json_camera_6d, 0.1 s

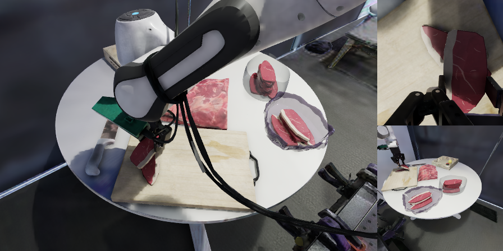R -106 48 674, -4 71 70, -80 -44 40, 56. Camera 606, 3 -70 -71
{"arm": {"position": [-0.106, 0.048, 0.674], "rotation": [-0.598, 0.544, -0.589, -0.800, -0.443, 0.404], "gripper": 0.056}}

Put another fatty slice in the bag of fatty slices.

{"arm": {"position": [-0.078, 0.011, 0.650], "rotation": [-0.570, 0.571, -0.590, -0.821, -0.420, 0.387], "gripper": 0.027}}
